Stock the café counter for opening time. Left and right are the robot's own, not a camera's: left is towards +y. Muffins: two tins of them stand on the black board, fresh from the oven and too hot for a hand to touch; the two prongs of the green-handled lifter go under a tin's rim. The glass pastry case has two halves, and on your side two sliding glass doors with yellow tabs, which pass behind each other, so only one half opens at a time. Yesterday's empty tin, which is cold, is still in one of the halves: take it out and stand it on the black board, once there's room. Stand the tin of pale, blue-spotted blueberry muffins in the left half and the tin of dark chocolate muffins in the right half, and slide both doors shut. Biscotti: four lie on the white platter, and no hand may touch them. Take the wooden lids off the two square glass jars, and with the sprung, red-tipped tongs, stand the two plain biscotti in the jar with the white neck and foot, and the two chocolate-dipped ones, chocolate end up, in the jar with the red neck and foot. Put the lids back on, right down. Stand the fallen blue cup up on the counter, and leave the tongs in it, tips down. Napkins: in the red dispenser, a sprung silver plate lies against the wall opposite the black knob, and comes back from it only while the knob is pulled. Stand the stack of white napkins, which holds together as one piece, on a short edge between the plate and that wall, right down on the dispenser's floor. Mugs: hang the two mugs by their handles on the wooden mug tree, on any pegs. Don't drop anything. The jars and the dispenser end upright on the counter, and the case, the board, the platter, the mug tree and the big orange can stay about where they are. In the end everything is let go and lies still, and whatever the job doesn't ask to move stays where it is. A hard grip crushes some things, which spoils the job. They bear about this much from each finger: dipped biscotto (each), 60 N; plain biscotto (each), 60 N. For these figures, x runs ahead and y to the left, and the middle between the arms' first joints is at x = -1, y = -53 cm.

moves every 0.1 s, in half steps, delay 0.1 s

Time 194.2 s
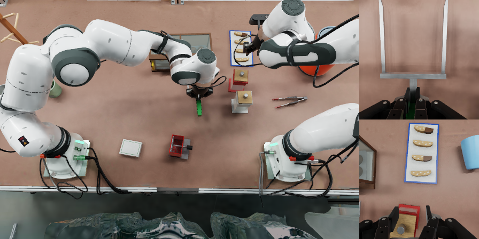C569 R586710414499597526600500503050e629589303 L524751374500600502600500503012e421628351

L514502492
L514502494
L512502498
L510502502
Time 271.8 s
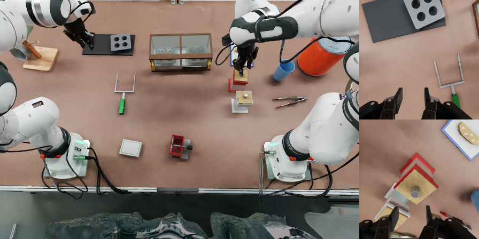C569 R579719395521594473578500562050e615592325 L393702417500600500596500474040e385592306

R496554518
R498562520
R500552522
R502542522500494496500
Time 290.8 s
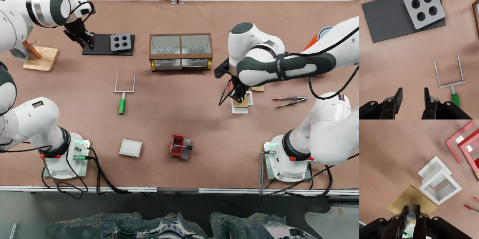C569 R568717354522595477570501571018e638590313 L393702417500600500596500473040e385592306

R465526430498506494490
R463536416498506496490
R467532434500506496490
R471546440502506496490
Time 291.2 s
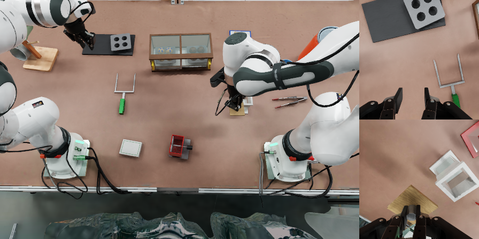C569 R564719345523594475570501571018e637590312 L393702417500600500596500473040e385592306

R477560444502506498490
R479574442502506498490
R481592456500506496490e406496507
R484604474500504494490e378498513
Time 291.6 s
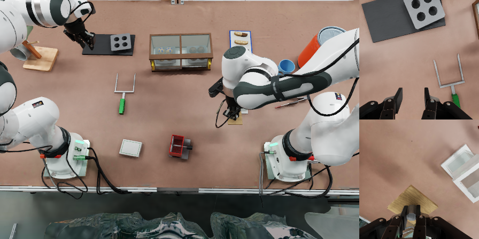C569 R563727335521595476571503571018e634590312 L393702417500600500596500473040e385592306

R484610492500504492490
R486594504500502490490
R488588508500502492490
R486578508500502492490
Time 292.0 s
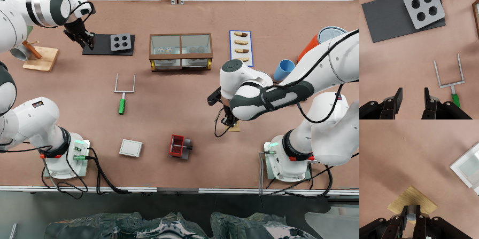C569 R563737333521595476571502570018e625589313 L393702417500600500596500473040e385592306

R484570506
R484564504
R484556502
R482550502
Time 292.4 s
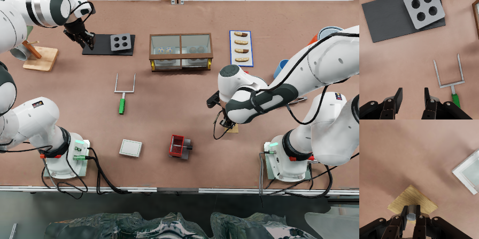C569 R563745334522595476572501569018e616590315 L393702417500600500596500473040e385592306

R482546502
R480542502
R480542500
R480544500
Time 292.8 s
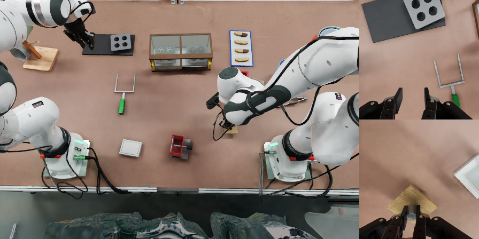C569 R563749334522595476572501569018e612591316 L393702417500600500596500473040e385592306

R482542500
R482538500
R482532500
R482528500
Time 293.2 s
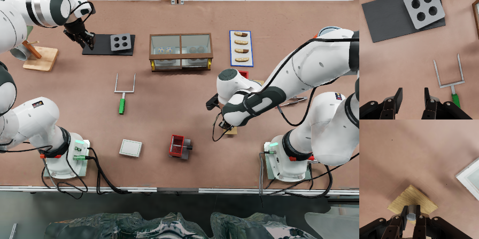C569 R563751334522594476572500569018e609592316 L393702417500600500596500473040e385592306

R482524500
R482524500
R488524500
R496524500
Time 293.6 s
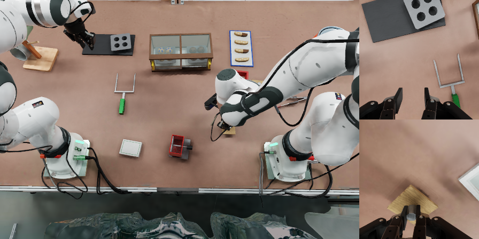C569 R561751334522595476572501569018e607592316 L393702417500600500596500473040e385592306

R506520500
R508514500
R508506498
R504498498
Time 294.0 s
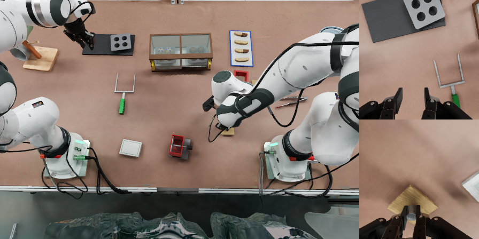C569 R560754335525594476572499569018e602594317 L393702417500600500596500473040e385592306

R502492498
R500492498
R500492498
R500492498
R500492498
R500492498
R500492498
R500492498
R502492498
R504496496
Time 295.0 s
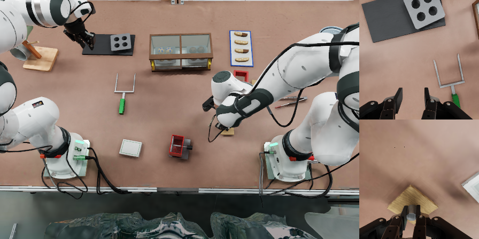C569 R560754335524594476572499569018e602594317 L393702417500600500596500473040e385592306

R508498496
R508500496
R506500498
hold
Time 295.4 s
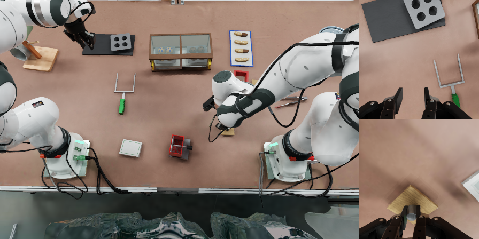C569 R561754334524594476572500569018e603593317 L393702417500600500596500473040e385592306

hold
hold
hold
R500500502500500500532
R500500502500500500532
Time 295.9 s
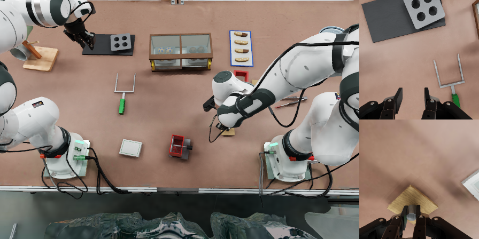C569 R561754334524594476572500569018e603593317 L393702417500600500596500473040e385592306

R500500502500500500532
R500500500500500500522
R500500500500500500509
hold
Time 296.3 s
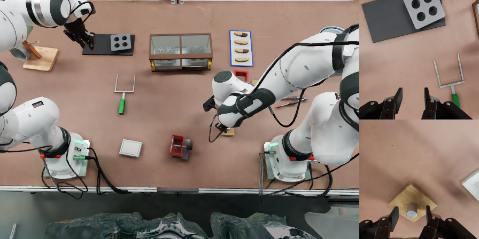C569 R561754334524594476572500569050e603593317 L393702417500600500596500473040e385592306

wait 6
R500452500
R500404500
R500360502500500500525
R496332506502500502525
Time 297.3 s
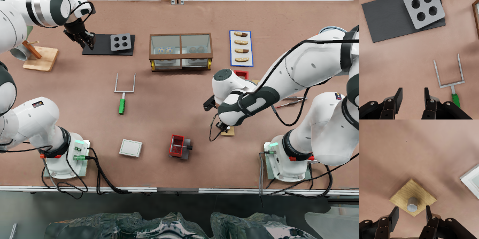C569 R561749333525593474571500570050e609592316 L393702417500600500596500473040e385592306

R498324508504502504524
R502326512506502502512
R504334518508504502500
R504338520510504500500
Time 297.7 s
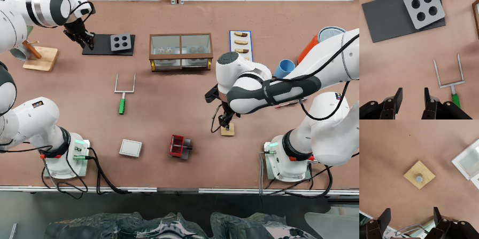C569 R560720331523593472571504570075e634590311 L393702417500600500596500473040e385592306

R502390524510502498500
R502438524510502496500e522504474
R502480524512502494500e492498480
R502502524510502492500
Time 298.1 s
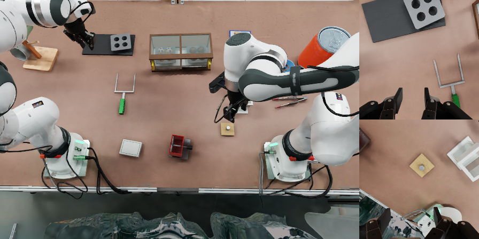C569 R561705332521594472571505570075e647592307 L393702417500600500596500473040e385592306

R500506522510502492500
R498508520508502492500
R498508520508502492500
R496506516506502494500
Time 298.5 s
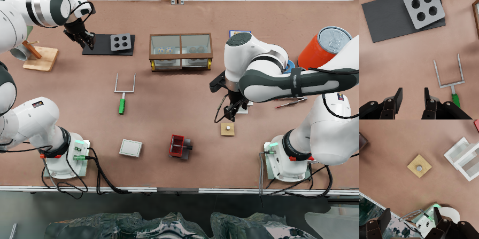C569 R561705332522594474571503570075e647592306 L393702417500600500596500473040e385592306

R494504512
R492502510
R494500506
R496500504
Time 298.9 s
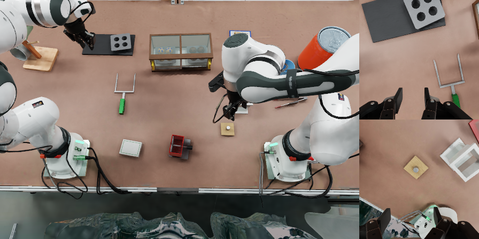C569 R561706334524594476572500569075e644591306 L393702417500600500596500473040e385592306

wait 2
Re504500500
R502500502498498502500e504500498
R504502508496498504500e502500496
R506504514496496506500e500500494
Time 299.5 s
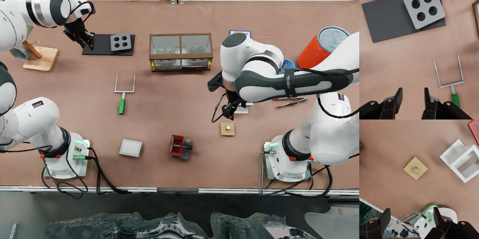C569 R561706335524594476572499569075e643591306 L393702417500600500596500473040e385592306

R510508522494492508500e498500492
R512512526492490510500e496500490
R514516530490488512500e492498490
R516520534488486514500e488498488
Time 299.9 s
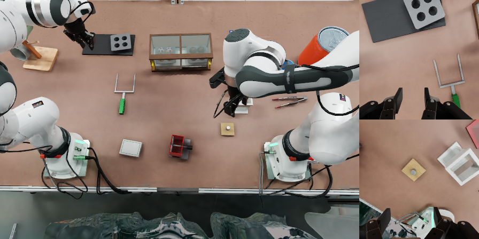C569 R562706339523594475571502571075e643591305 L393702417500600500596500473040e385592306

R518526536486486516500e486498488
R520528536486484518500e484498488
R522530536484484520500e482498486
R524530536484484524500e482498486
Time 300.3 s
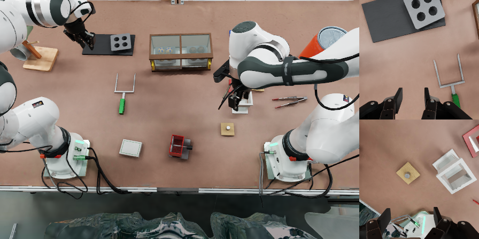C569 R567709347519594472564510576075e641590304 L393702417500600500596500473040e385592306

R528530540484484526500e480498486
R532532542486484528500e480498486
R537532544488484530500e480498488
R541532544488482530500e478498490
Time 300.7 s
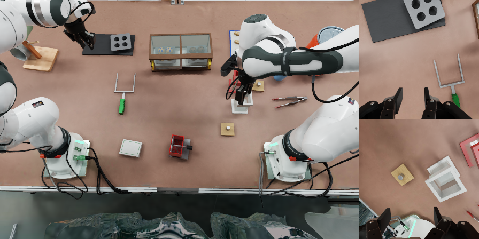C569 R572712355512594468557519580075e638590302 L393702417500600500596500473040e385592306

R545534543490482532500e478498492
R549534543492482534500e476498496
R553536543494482534500e476498498
R556536541498480534500e476498498
